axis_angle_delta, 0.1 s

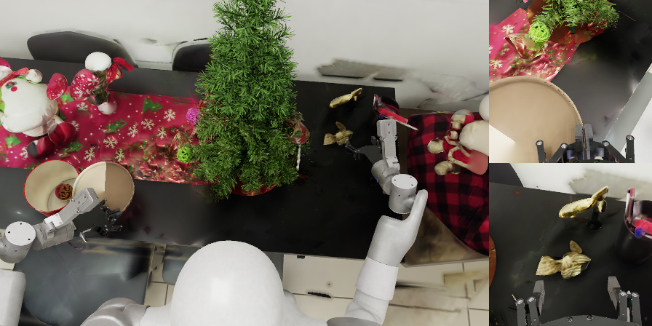R 572 -318 160, 79 23 -57, 28 -96 0, 71. L 277 340 208, 50 -58 -64, -76 -65 0, 2. Camera 20 -4 1299, 37 2 -93, 10 -100 2

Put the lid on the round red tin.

left position: 0.2 1.2 0.1; rotation: 0.00 0.02 1.00 2.4; gripper: 0.0
